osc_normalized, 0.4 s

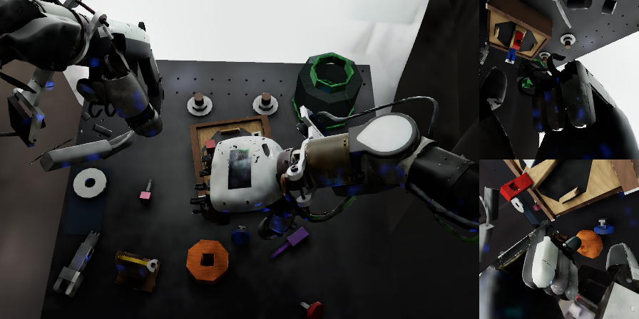R 399 -24 58, -56 20 -80, -25 -96 -7, 38, tips 39 103 68, 42 39 73, 23 74 2, 36 73 -13, 47 71 -29. L 500 87 173, -35 -71 -61, 84 6 -55, 24, tips 34 -96 76, 32 -45 78, 25 -73 17, 41 -70 5, 56 -67 -8. Camera 165 -14 701, 46 -1 -89, -2 -100 0

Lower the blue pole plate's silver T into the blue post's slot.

[-0.011, 0.005, -0.060, -0.007, 0.012, -0.005, 0.08, 0.000, 0.000, 0.000, 0.000, 0.000, 0.000, 0.000, 0.000, 0.000, 0.000, 0.000, 0.000, 0.000, 0.000, 0.000, 0.000, 0.000, 0.000, 0.000, 0.000, 0.000, 0.43, 0.000, 0.000, 0.000, 0.000, 0.000, 0.000, 0.000, 0.000, 0.000, 0.000, 0.000, 0.000, 0.000, 0.000, 0.000]
